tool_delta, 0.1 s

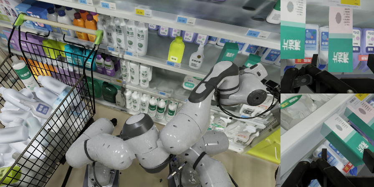R 650 716 589, -19 37 91, -69 -71 15, 66. L 489 663 678, 20 40 89, -98 2 21, 89. Camera 1141, 0 80 60, 100 0 0

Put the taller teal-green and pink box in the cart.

R502501500500500500501 L501511529497500500499
